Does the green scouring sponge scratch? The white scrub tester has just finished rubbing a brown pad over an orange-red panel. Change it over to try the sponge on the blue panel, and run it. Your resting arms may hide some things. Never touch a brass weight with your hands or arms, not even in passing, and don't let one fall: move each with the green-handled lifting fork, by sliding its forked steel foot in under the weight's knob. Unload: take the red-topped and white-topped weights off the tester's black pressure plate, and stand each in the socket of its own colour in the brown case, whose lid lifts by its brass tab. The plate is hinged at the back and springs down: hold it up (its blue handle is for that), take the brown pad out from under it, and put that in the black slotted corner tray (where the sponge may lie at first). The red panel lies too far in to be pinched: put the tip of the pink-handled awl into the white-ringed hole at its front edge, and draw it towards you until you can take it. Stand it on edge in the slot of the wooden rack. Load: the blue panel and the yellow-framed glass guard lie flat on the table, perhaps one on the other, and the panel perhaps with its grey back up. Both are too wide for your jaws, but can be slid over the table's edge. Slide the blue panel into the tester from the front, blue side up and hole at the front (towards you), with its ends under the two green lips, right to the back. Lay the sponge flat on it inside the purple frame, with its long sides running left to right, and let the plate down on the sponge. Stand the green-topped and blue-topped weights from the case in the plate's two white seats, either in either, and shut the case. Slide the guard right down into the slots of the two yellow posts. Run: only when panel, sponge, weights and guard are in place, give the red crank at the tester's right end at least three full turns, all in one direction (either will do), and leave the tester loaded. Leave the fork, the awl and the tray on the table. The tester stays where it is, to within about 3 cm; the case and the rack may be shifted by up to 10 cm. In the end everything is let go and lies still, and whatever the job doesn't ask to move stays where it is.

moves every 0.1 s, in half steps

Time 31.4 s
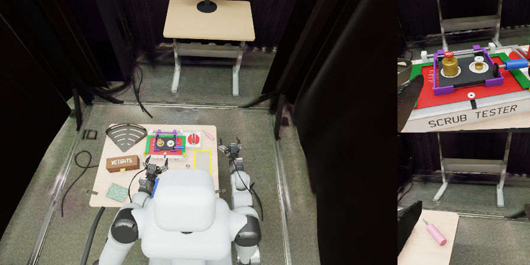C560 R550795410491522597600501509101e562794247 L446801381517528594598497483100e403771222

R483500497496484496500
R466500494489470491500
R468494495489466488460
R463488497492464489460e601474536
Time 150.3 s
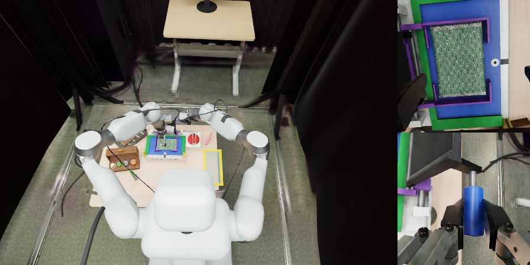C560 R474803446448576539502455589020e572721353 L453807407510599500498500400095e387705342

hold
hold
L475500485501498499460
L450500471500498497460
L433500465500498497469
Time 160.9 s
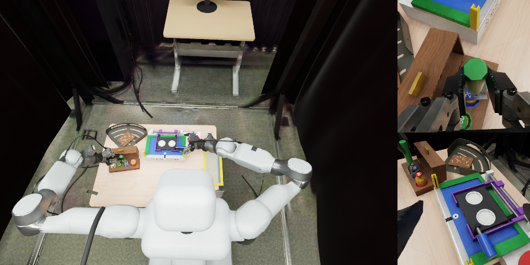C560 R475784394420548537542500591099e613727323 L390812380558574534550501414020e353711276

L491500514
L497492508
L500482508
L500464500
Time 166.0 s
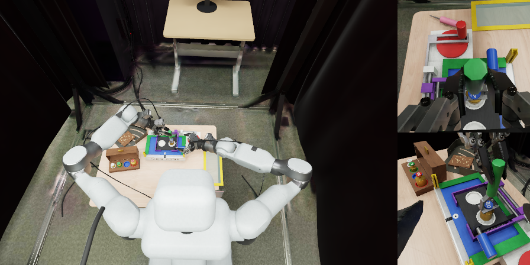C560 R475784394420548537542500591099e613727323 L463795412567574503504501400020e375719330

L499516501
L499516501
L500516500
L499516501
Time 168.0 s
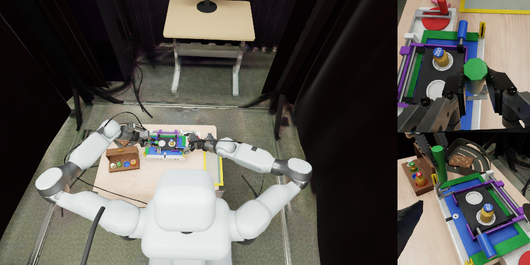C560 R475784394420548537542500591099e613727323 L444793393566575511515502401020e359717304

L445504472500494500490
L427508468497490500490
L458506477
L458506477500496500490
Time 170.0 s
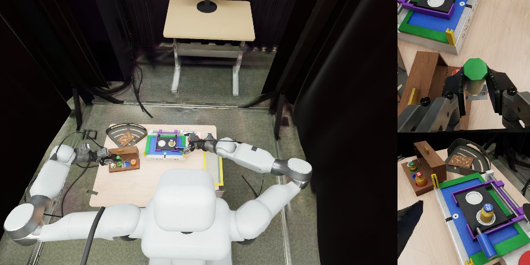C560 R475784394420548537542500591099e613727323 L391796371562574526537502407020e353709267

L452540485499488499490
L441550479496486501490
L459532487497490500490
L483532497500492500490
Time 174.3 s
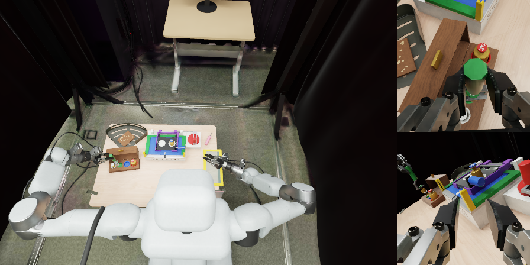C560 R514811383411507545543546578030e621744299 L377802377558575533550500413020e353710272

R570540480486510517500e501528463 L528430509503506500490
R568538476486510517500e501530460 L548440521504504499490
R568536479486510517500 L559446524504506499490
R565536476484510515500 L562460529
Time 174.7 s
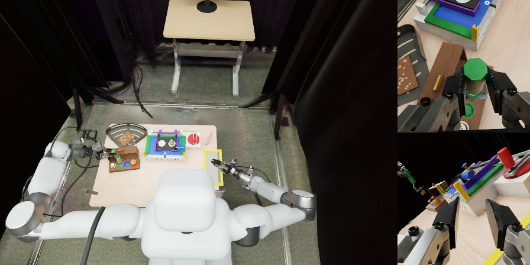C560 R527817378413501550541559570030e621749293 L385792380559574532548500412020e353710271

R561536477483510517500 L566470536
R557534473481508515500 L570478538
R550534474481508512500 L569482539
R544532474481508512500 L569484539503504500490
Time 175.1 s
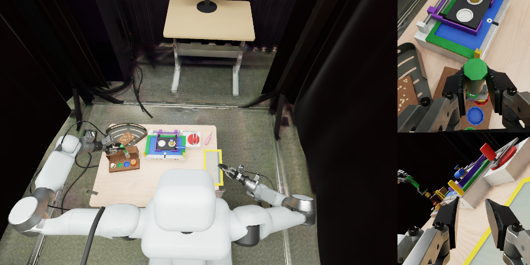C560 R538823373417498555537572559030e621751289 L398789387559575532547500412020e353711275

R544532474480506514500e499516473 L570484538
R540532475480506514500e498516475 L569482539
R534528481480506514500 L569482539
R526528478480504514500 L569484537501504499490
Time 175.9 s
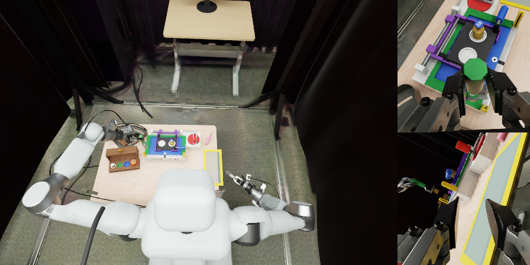C560 R550833366420499561524592532030e620754284 L424786401559575531546500411020e355716292

R507520487477500514500 L567488538
R506518489479498512500 L566486539
R504514493480498514500e495512486 L566490539503504497490
R504512496480498514500e495512486 L563496539
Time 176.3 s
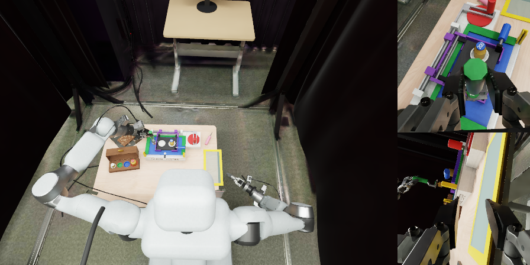C560 R551836364419501559514598517030e619755283 L437786408560574530544500410020e358719301

R500510497481500512500 L556500535
R501508499489500508500 L538496525
R500504500490498507500 L520508514501502501490
R499502501490498507500 L508520511501504501490
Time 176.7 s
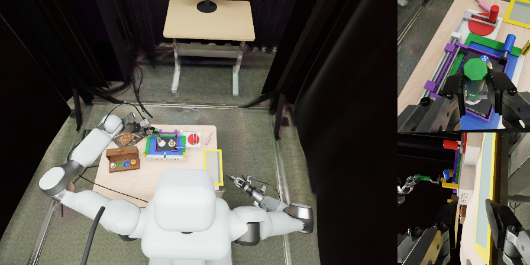C560 R551837363419501558507599508030e619756282 L444788412560574529543501410020e361721307

R499502501493498507500 L507526507
R499504501494498506500 L506524503
R499502501494500506500 L506518503
R499500501496500504500e499504490 L506514503501502499490
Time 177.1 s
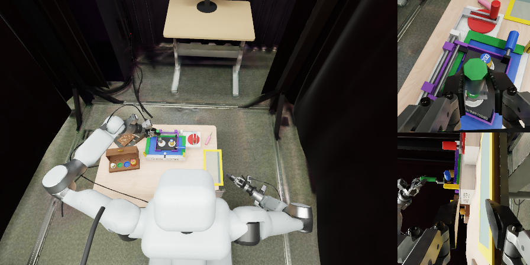C560 R551837364418501558503600504030e619757282 L445792413561574528542501409020e362722309

R497500500494498503500e497506489 L503514503
L503514503
R496500501496500504500 L504512504500502500490
L504508504
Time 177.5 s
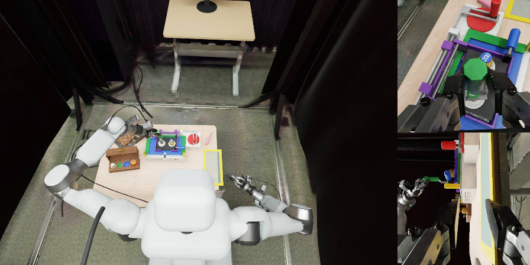C560 R551837364418501557501600501030e619757281 L446795414561574528541501409020e363723310

hold
hold
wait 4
R487526510
R474552519
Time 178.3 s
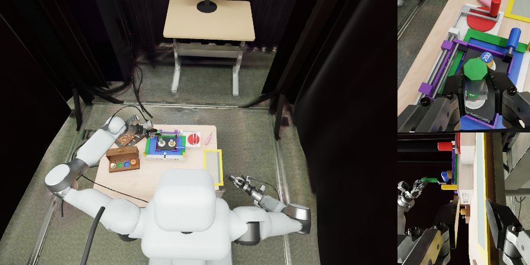C560 R549841365418501558501600500030e617760282 L446796414561574528541501409020e363723311

R479538515
R483512517
R478496521
R464494526 L500502500
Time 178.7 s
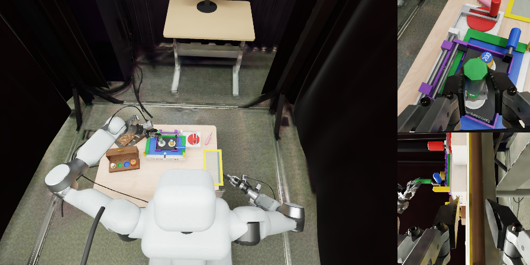C560 R544844368418502557502600499030e613765284 L446796414561574528540501409020e363723311

R460496528 L499506499
R476498518501498501470e489516497 L499512499
R491496508501498501470e494510491 L499518499
R504500501500502500480 L499520499
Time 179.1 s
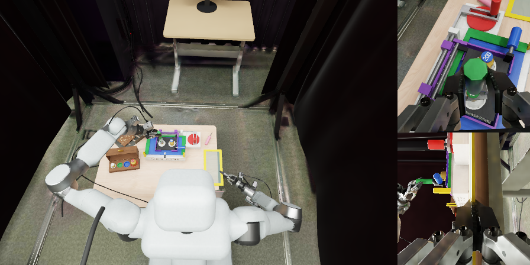C560 R540844371418500557500600500003e611767284 L446797414562574528540501408020e363724311

L499520499
L497520500
L499518501
R501470499 L499512499
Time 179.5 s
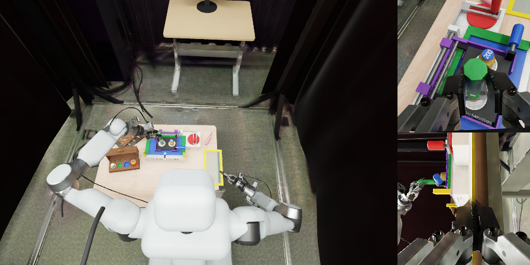C560 R540844371418501557501600499003e612766284 L446799414562574528540501408020e363725311

R500440500500496500498 L499510496
R500444503 L499508496
R486438508504490510498 L502506487
R477430505504482513497 L505506482
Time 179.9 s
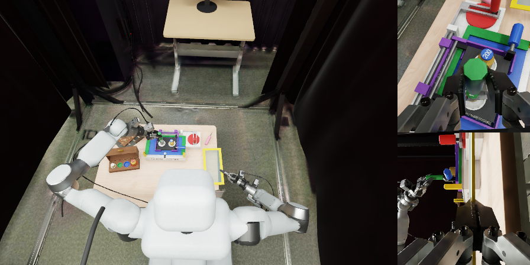C560 R539834370415499552498600499003e616761283 L446800413561574528540501408020e363725311

R481418510505480514498 L506506477
R470426515507478510497e503490517 L507506476
R453438518508478506498 L506504477
R446436525510480504498 L507504479
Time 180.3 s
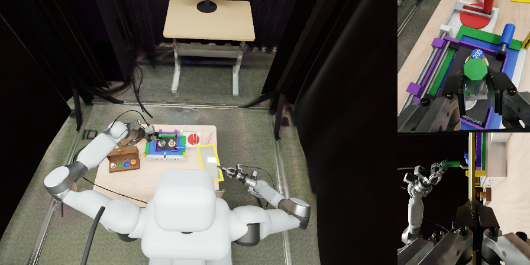C560 R532822372408493538494600502003e617759287 L448800409561574528540501408020e362724308

R459454518507486504498 L505504485
R457460519507488502498 L507506479
R445462517509484497498 L508506473
R433450523510482499498e491492548 L512506466
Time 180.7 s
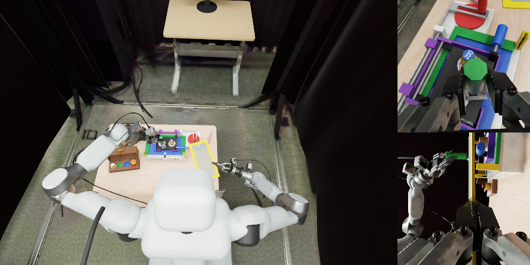C560 R523815375404494528495600506003e615758292 L450800406561574528540501409020e361724306

R452462516508488500498e494490539 L507504476
R452468516507490499498 L491500470
R442470517509488494497 L472494463
R426456521511484497498 L464492454
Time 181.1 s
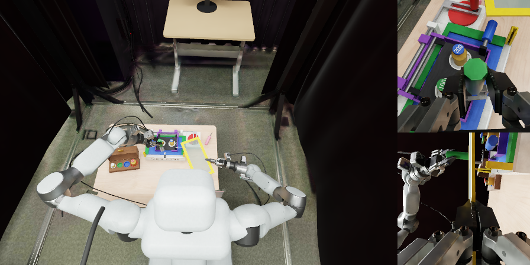C560 R513810378402496519498599510003e614757299 L447799400561574528540501409020e358722300

R449464516508490500497 L478496466
R452470516509492497497e492486538 L475510463500498500490
R443472519510492493498e492480544 L467520451
R427458523513488493498 L456530440
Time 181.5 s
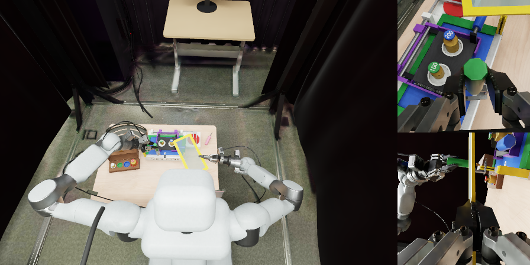C560 R502806382401500513502599516003e612755306 L441800392561573529541502409020e356719292

R446466513509492497497 L471522456497498500490
R450470512509492494498 L470522457
R442470517510492490498 L464524451500496500490
R426456521514490492498e482478548 L454532441
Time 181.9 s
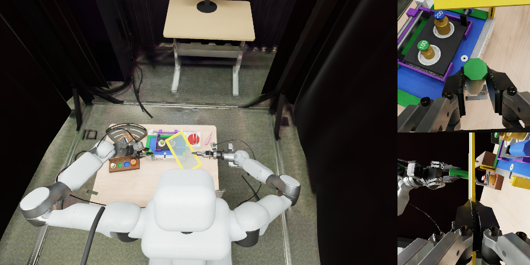C560 R492802385400506507508597522003e609754312 L434803384561573531543502410020e354715283

R446464513511494495498e487476541 L471526456
R450470512511494492498 L472528460
R440472513513494487498 L465532453497498500490
R426458516517492486497 L456542443496496501490
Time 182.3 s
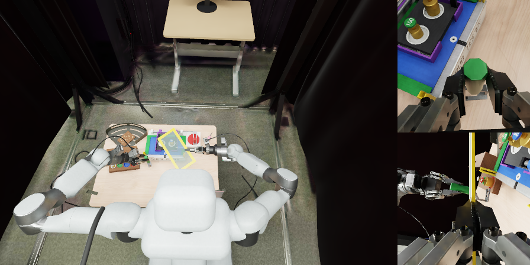C560 R481799388401515504516594531003e606750319 L428808376561573531543502410020e353712277

R448462509513492493498e485474537 L472530460
R453464509514494492498e487468538 L484544471
R450474512516494485498 L488562479
R439462509517492483498 L481578474
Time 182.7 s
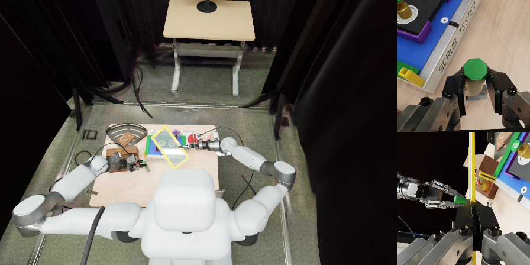C560 R471795391403525503524588541003e603744327 L424817371561573531544502410020e353712276

R439462506523490481498 L486562483
R442464506526488478498 L492548491
R448464503527486476498e475440549 L497526494499498501531
R456466501527486476498e475432549 L496514493499498501531
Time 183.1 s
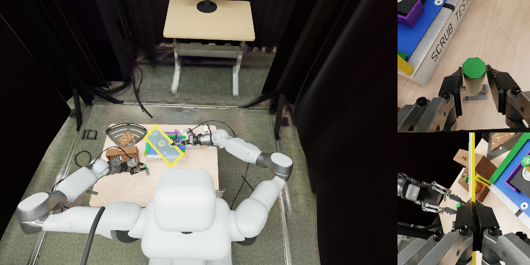C560 R462790392409542501535574557003e599737334 L423824370560574531544502410033e353714278

R469474499530484476498 L497506494499498501525
R475480497529482478498 L497506494497500500508
R482484495524484482498 L486478488
R486484497521484485498e480438528 L475450488500498497500
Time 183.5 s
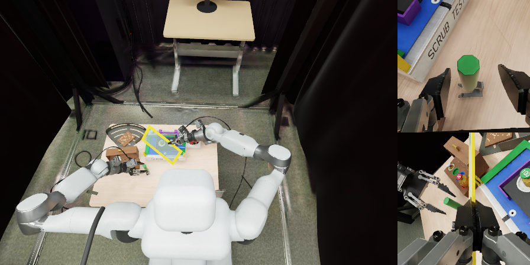C560 R458788392417555501538556573003e595727340 L422822368561574530544500410049e353712276

R490488496519486488498e480434525 L469432494
R492488497519484488497 L473432507507500490540
R493494496520484486497 L473430521509500483540
R492492494519484488497 L466440528509498483540
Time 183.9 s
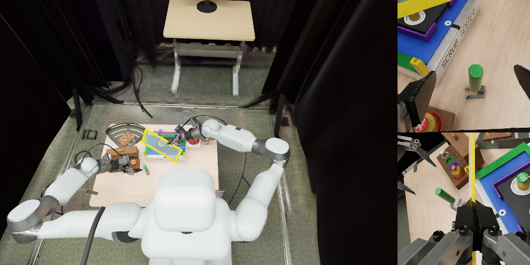C560 R458788392423563501535542584003e591717344 L417808369567566533544500410084e353708270

R493492496517484489498e477442517 L464440532510496482522
R494492494517482489498e474436517 L466440531512498480510
R497494497517484489497 L466446531510498482500
R499494501511490495498 L476470521507498490500
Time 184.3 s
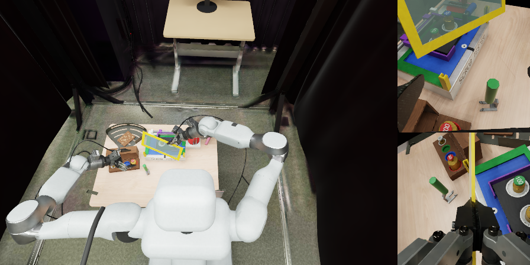C560 R458788391428569500529529591003e587708347 L412797375575555538545501411100e353708270

R496494499509492497498 L483476517506498492500
R496496499509490497498e480460508 L486472514506498489500
R496494499507490496498e477454508 L483474514504498490500
R499496501509492494498 L486480511503500492500
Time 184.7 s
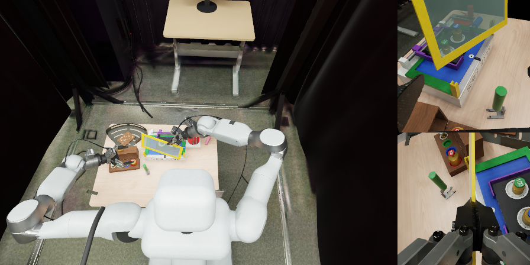C560 R458788391430572500524524594003e584703348 L409791377578547541546501411100e353708270

R499496501507496496498 L490484510503500494500
R496496499504496499497 L490488510501500496500
R494496497504494499497e484474504 L493486507501500496500
R494496497504494499498e484470504 L493486510503498494500
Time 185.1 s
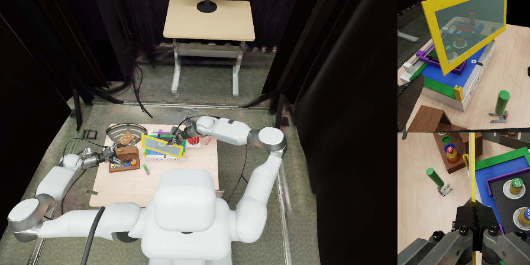C560 R458788391432573500522520596003e583700348 L408788379580544541546500411100e353709271

R497494500504496499497 L494486508503498494500
R497494500 L494494503
R497496497511486495498
R497498497521476488498e469462505
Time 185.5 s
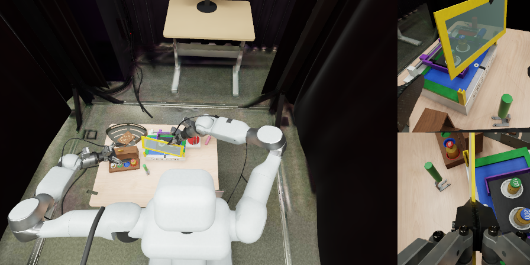C560 R458789391435576501516513598003e580696349 L407787380580542542546501411100e353709271

R494494500526472486498e463456505
R496496501526472486498
R499496501514484492498
R497494500504494499497
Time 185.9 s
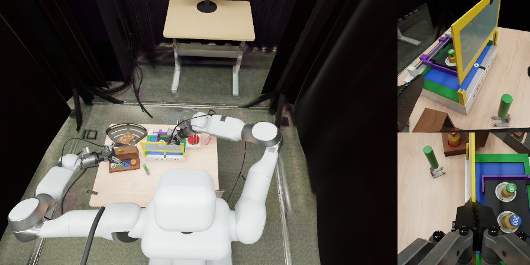C560 R458788391440580502502499600003e575690350 L407787380580542542546501411100e353709271

R499496501
R497496500
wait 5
R499506501
R497512500
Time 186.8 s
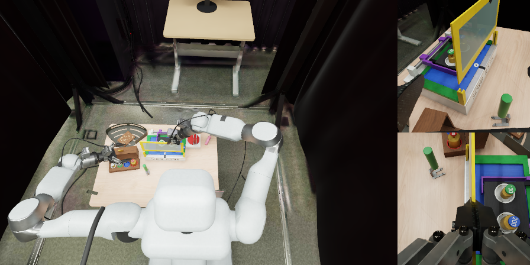C560 R457788391440580502501499600003e575690350 L407787379580542542546500411100e353709271

R499516499
R499516499
R500512500
R500512500
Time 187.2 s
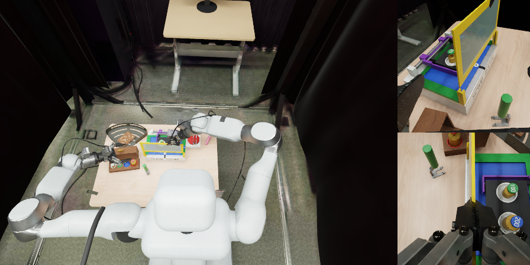C560 R457790391440580501501499600003e575692350 L407787379580542542546500411100e353709271

R500512500
R500514500
R504512501
R507512502
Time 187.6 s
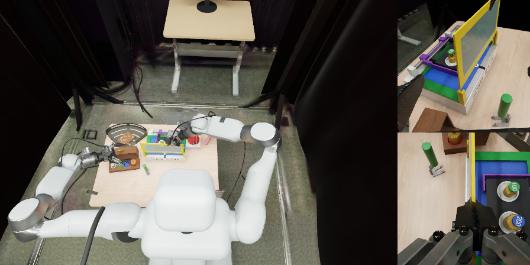C560 R457792391440580501501499600003e574692350 L407787380580542542546500411100e353709271

R504512501
R504512501
R501512501
R501512501e504518501
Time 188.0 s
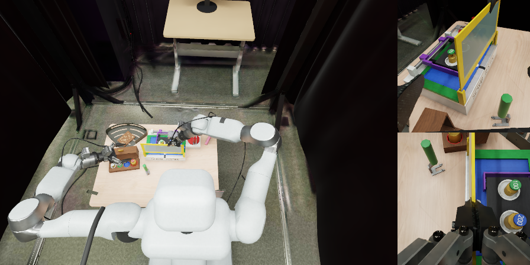C560 R458794391440580501501499600003e574693351 L407787380580542542546500411100e353709271

R500512503e503518503
R499512501500502497498
R499508501
R497504500
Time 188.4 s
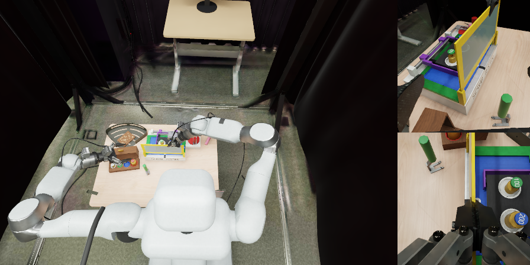C560 R458796391441581502501499600003e574695351 L407787380580542542546500411100e353709271

hold
hold
R497512500
R493520498500500497498
R494530500500500494498
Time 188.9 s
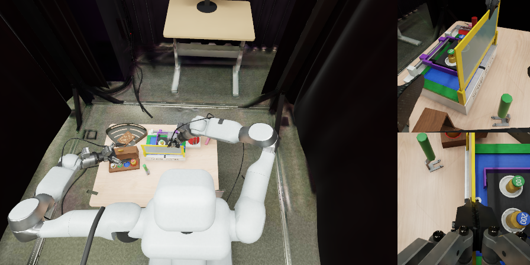C560 R457798391442582502502499600003e573696352 L407787379580542542546500411100e353709271

R494532500500500494497
R497532500
R500530500
R500524500
